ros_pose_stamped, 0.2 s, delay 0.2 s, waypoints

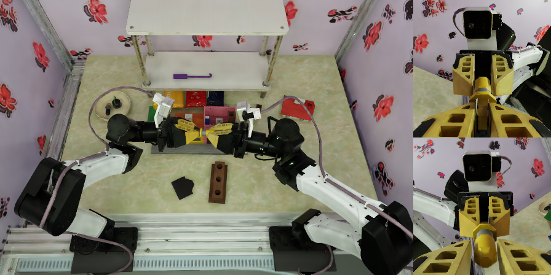R 210 -25 304, 21 98 5, 85 -16 -50, 20. L 218 21 299, -10 -98 14, -85 16 51, 10. Camera -166 -4 952, 49 -1 -87, -1 -100 0
right_pose: {position: {x: 0.2102, y: -0.0255, z: 0.3036}, orientation: {x: -0.630, y: -0.281, z: -0.426, w: 0.585}}
right_gripper: {position: 0.0199}
left_pose: {position: {x: 0.2175, y: 0.0208, z: 0.2986}, orientation: {x: 0.553, y: -0.354, z: 0.338, w: 0.675}}
left_gripper: {position: 0.0098}

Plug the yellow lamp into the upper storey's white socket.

right_pose: {position: {x: 0.2110, y: -0.0255, z: 0.3034}, orientation: {x: -0.634, y: -0.283, z: -0.421, w: 0.583}}
right_gripper: {position: 0.0000}
left_pose: {position: {x: 0.2172, y: 0.0209, z: 0.2989}, orientation: {x: 0.552, y: -0.352, z: 0.341, w: 0.674}}
left_gripper: {position: 0.0336}
